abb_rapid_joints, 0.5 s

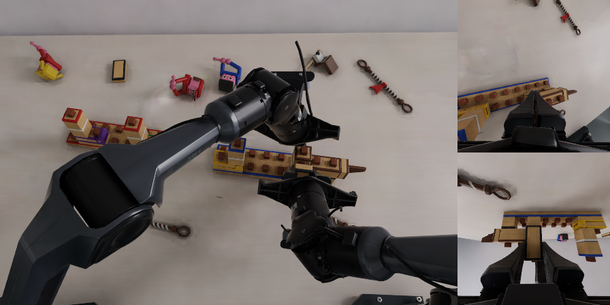R joints 56 93 -34 -75 50 -48, 263 -138 98, 76 -12 -64, 16 99 0, 31. L joints -51 132 -112 -9 52 -29, 338 -139 110, 20 -38 -90, -33 -90 30, 0. Camera -4 8 698, 47 -1 -88, -2 -100 0
T_ROB_R: MoveAbsJ [55.5,92.9,-33.6,-75.3,49.7,-47.5], vmax, fine, tool0;
T_ROB_R: g_MoveTo 30.9;
T_ROB_L: MoveAbsJ [-51.2,131.5,-112.3,-9.3,51.5,-29.2], vmax, fine, tool0;
T_ROB_L: g_MoveTo 0.0;

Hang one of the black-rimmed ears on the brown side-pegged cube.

T_ROB_R: MoveAbsJ [53.9,92.9,-33.9,-75.9,48.3,-48.4], vmax, fine, tool0;
T_ROB_R: g_MoveTo 0.0;
T_ROB_L: MoveAbsJ [-51.4,131.7,-112.7,-9.4,52.4,-29.0], vmax, fine, tool0;
